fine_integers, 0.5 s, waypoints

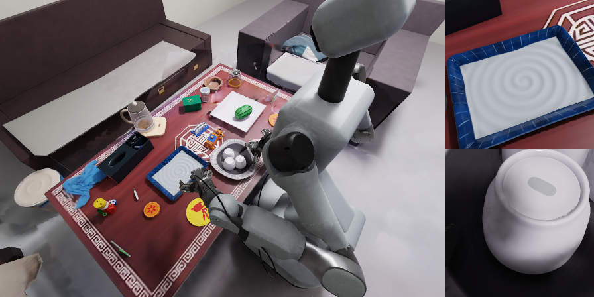R 240 10 42, 36 61 -71, 86 -50 1, 100. L 310 334 262, 81 -20 -55, -26 -97 -4, 100. Camera -49 535 1035, 36 -43 -83, -76 -65 0
24011,957,4192,-22521,-12989,-9389,10040,30975,33371,26163,26600,-3752,14420,10040

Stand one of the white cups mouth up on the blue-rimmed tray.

24660,2248,2711,-22535,-12930,-9378,10040,30975,33370,26163,26600,-3752,14420,10040
